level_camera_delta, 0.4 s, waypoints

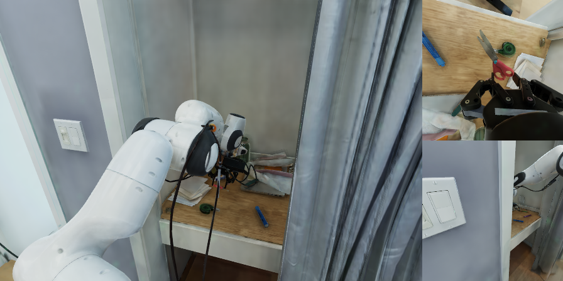R 23 667 934, -22 97 -3, -96 -21 20, 55. Camera 761, -1 42 91, 100 2 0

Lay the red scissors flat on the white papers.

R451504557527451508460
